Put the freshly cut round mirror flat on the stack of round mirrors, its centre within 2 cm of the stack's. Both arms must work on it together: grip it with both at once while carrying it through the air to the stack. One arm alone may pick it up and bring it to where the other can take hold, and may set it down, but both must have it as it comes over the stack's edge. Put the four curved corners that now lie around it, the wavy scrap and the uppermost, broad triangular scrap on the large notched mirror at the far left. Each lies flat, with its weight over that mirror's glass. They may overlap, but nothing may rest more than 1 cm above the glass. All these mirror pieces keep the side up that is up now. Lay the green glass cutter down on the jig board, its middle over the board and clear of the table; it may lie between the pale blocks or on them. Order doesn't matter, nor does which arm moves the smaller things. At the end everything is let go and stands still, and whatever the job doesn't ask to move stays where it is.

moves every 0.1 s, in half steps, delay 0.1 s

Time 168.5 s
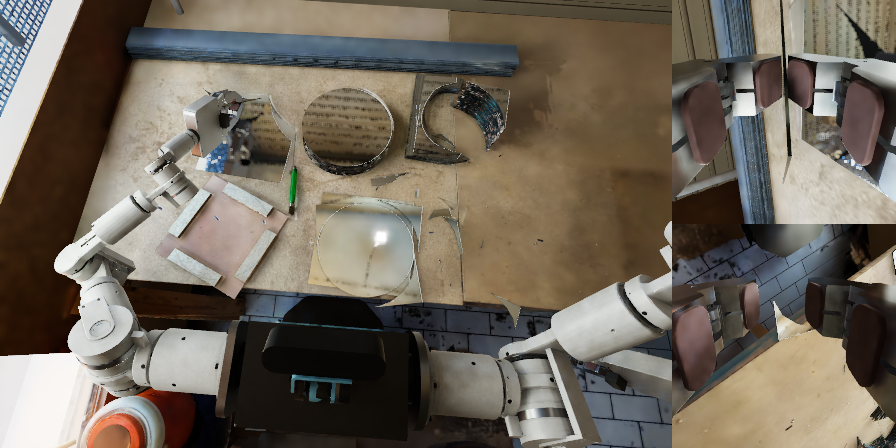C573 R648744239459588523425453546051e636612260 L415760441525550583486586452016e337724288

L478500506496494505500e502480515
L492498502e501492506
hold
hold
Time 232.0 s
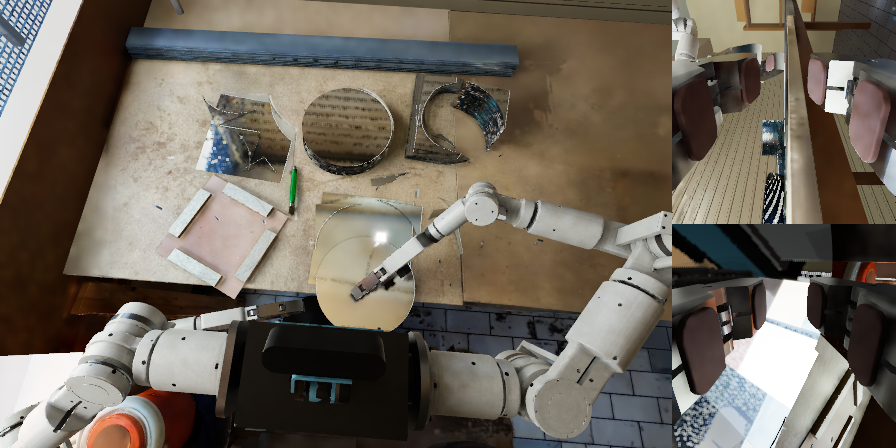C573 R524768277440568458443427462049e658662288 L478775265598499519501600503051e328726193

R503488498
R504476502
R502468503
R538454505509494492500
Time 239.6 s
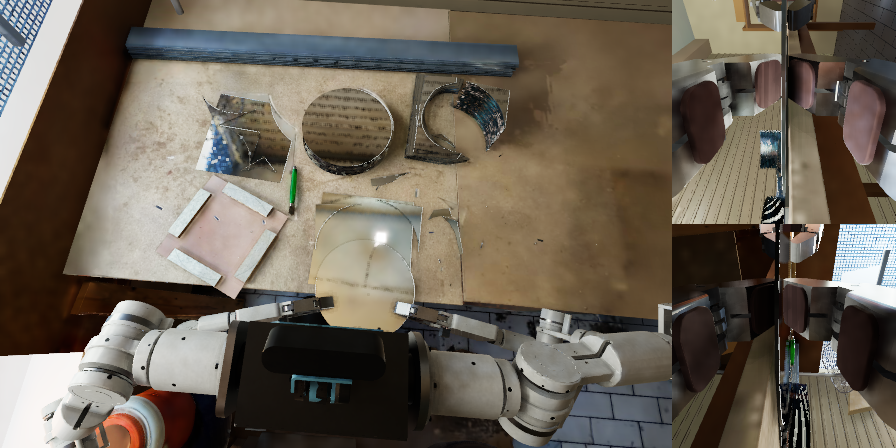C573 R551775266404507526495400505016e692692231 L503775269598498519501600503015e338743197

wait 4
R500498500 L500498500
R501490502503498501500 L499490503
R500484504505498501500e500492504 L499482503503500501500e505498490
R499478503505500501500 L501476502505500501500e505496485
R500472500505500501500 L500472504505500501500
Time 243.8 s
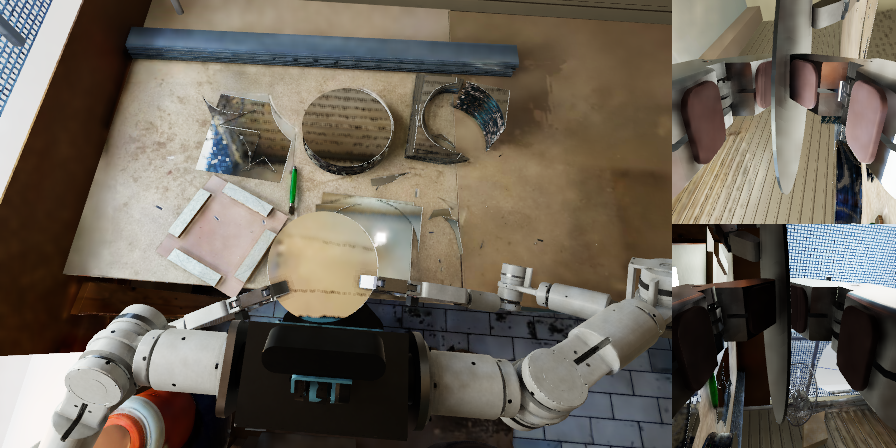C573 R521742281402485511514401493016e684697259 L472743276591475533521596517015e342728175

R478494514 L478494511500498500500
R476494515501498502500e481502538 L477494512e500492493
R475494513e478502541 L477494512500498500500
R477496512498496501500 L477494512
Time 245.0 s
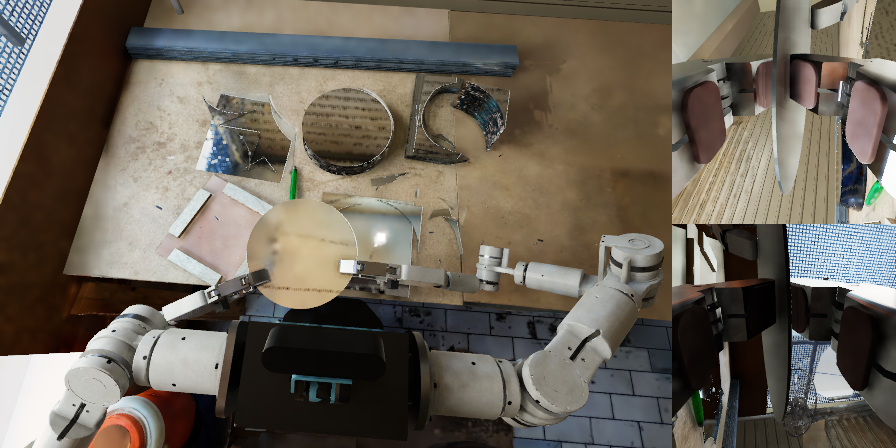C573 R506738290402482508517402493016e674700274 L457739284590476536519597518015e339724175

R481498511499498503500 L483496510
R482496513 L484496512498498501500
R480498517 L482496516e505502497
R480496517 L482496516e504508500
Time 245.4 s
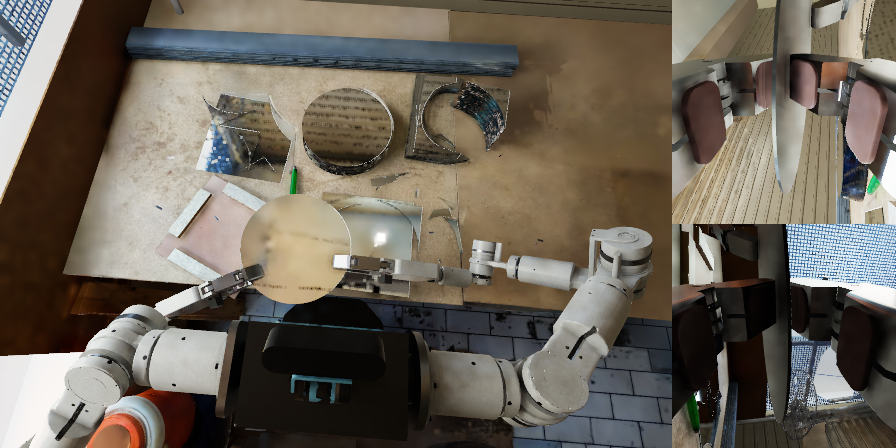C573 R502738293402481507518402494016e670702279 L453738287590477537518597518015e338723176

R481496519501498502500e476498526 L481494519
R481496519e475498527 L480494517501498502500
R479498515 L482496516
R481496519 L483496518
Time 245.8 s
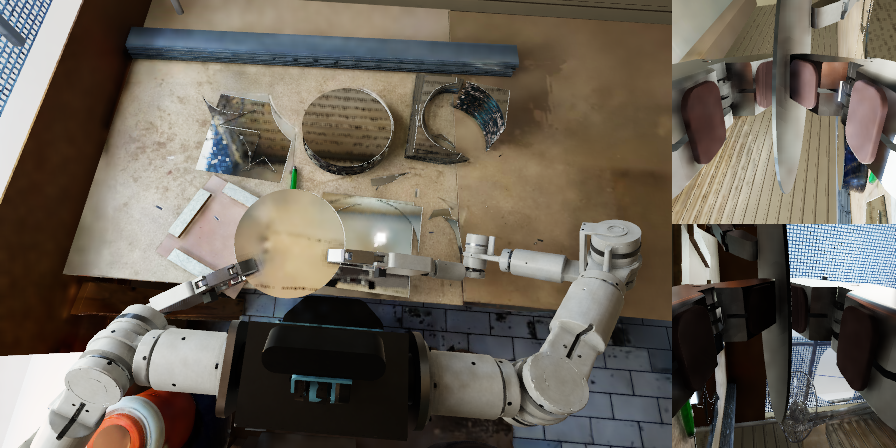C573 R498737297402481506519402494016e666702283 L449737290590477538517597518015e337723176

R483496522498498501500 L484496519
R485496521 L485496521
R483498522 L485496521500498500500e502510503
R483498522501498502500 L485496521e504510500
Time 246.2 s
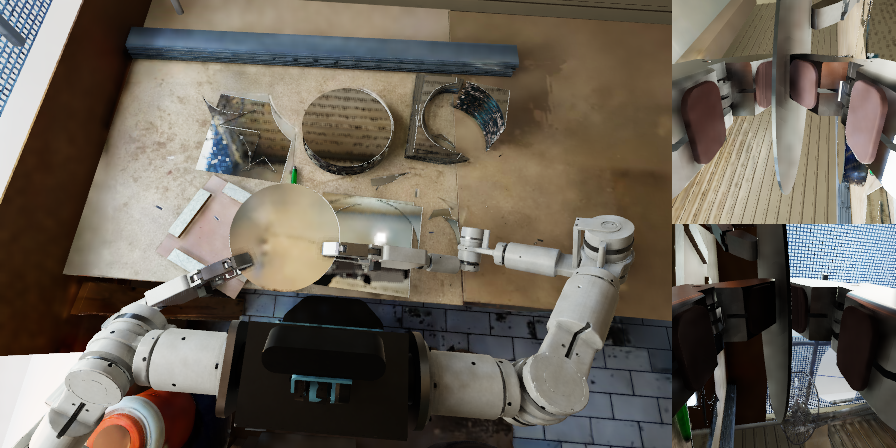C573 R494737302402480505519402495016e662702286 L446736294590477538517597518015e335724179

R487498522 L489498523
R491498524 L494498525
R495498526 L494498525501498502500
R495498526 L492498526
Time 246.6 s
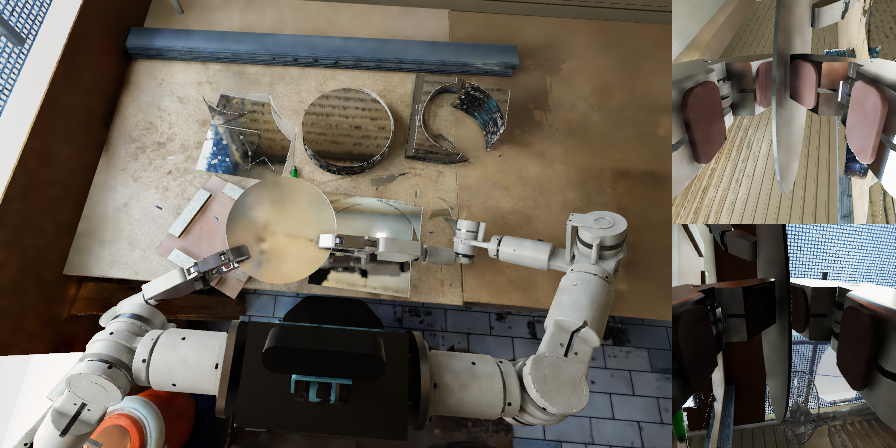C573 R492736307402480505520402495016e659702289 L443736300589478539516597518015e335727181

R498498524 L500498526499500503500
R505500523 L507498526498502504500
R508500525 L508498525
R508500525499502498500 L508498525498502504500e496518521
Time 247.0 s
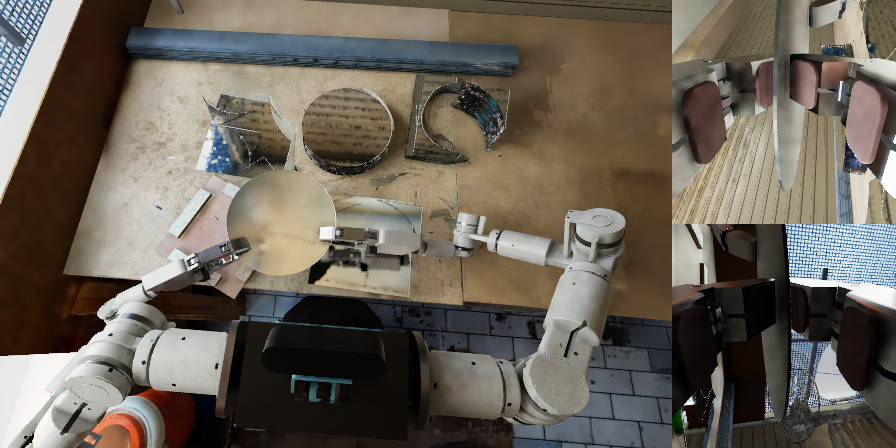C573 R493736313402479505520402495016e658702291 L443736305590480539514597518015e333728185

R507500524 L507498526499502505500
R505500516 L504498518
R508500516502502499500 L509498518499502503500
R511500522 L512500523497502507500
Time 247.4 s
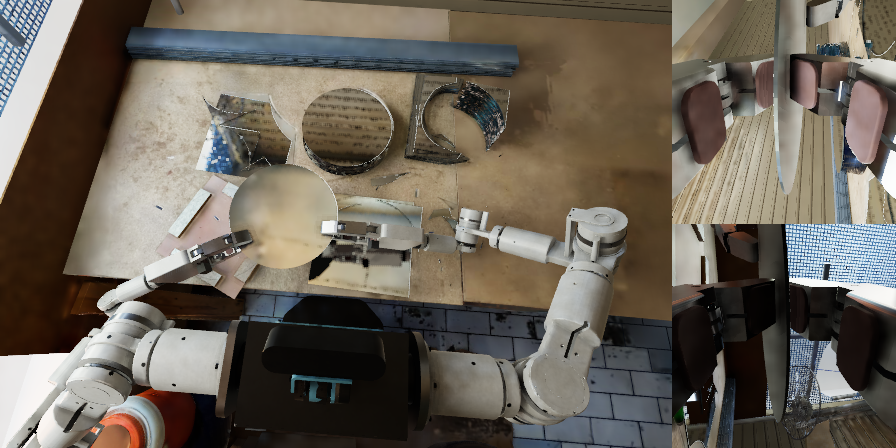C573 R494736317402480505519402494016e658700291 L445736310591483539512598516015e331731189

R511500522499502498500 L512498523497502507500
R513500520 L512498523499502505500
R513500520501502497500 L512498523499502505500
R512500523 L512498523497502507500
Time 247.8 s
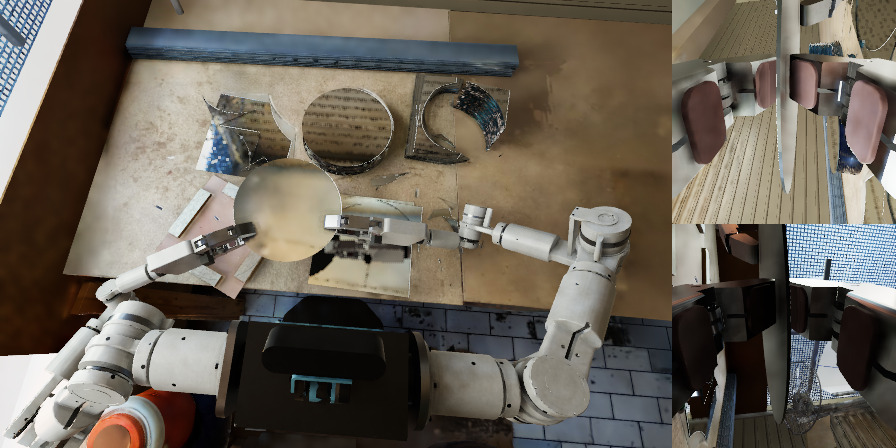C573 R496736321402481507518402495016e658698291 L447736316592487538508599514015e328731195

R514500522499502498500 L512500523497502507500e491510531
R508502514 L508500516e500516519
R508500514501502497500 L509496518502502503500
R511500519 L511498522499502505500
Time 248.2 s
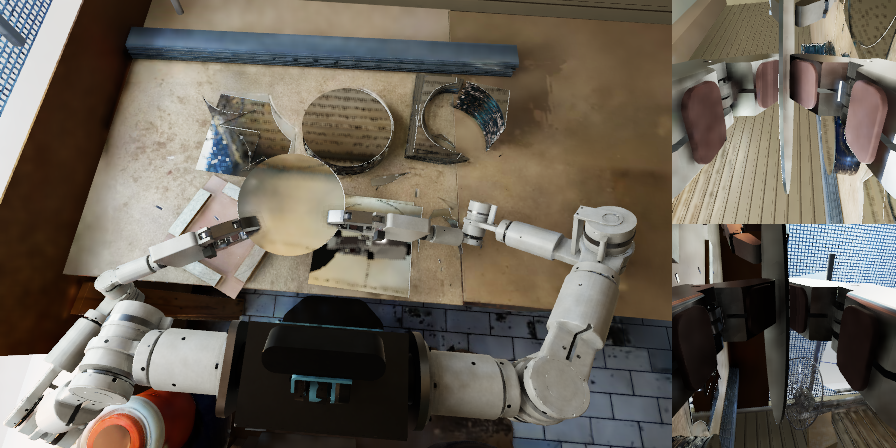C573 R498736325402483508517402495016e659696290 L449736320593492537504599512015e326732201

R514498522499502498500 L512498523499502505500
R514500522 L514500522499504505500
R513500520501502497500 L515498524
R514502522500504496500 L513498525500502504500e498514534
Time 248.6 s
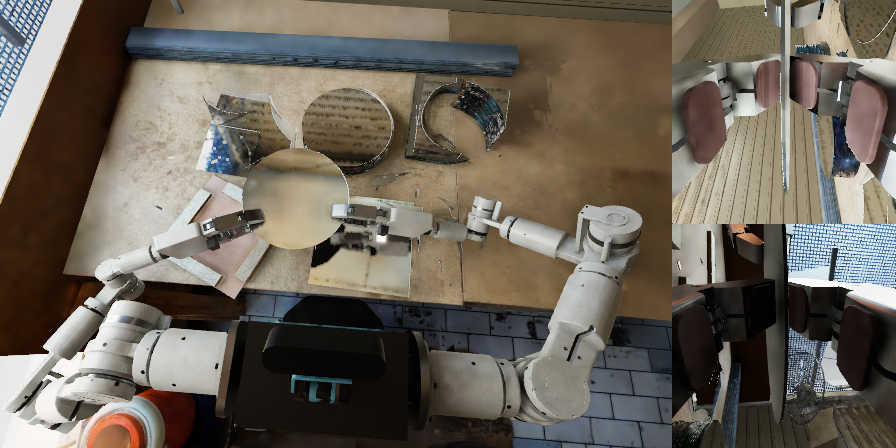C573 R501736330402485509515401495016e660694290 L452736325594496535501599510015e323732208

R515500521 L513498525499502505500
R508498509 L507496515
R507500512 L508498514
R511502519501502497500 L514502522499502503500
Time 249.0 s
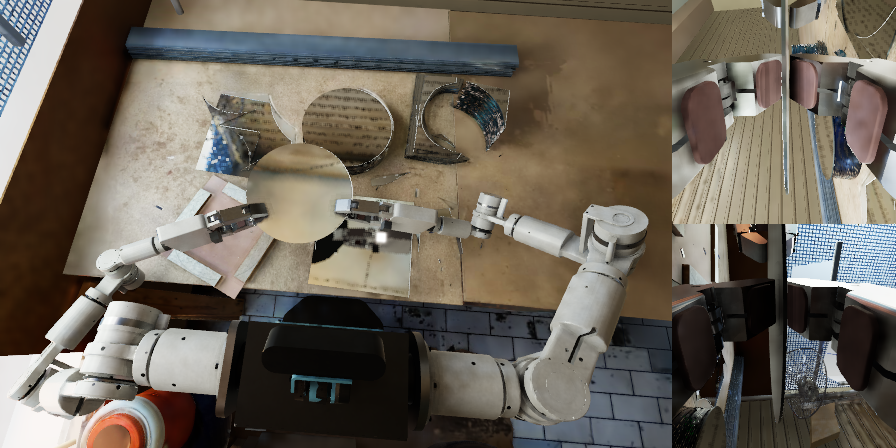C573 R504736333402486511513401495016e661692290 L455735329594498534499600510015e322734215

R514502522500502496500 L515500524
R515500521498502497500 L515498524499502503500
R515500521 L515498524
R515500521501502497500 L515498524499502503500e508518535
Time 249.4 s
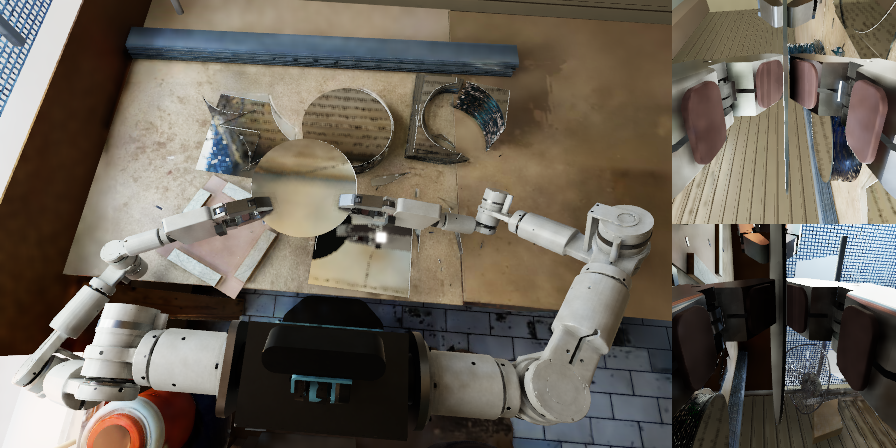C573 R507737337401488512511401495016e661690289 L458736334594500533497600508015e322735222

R510500513 L509500515e507516524
R510500513501502497500 L510498517504502502500
R514502519498502497500 L514502519
R517502520498502497500 L515498524499502503500
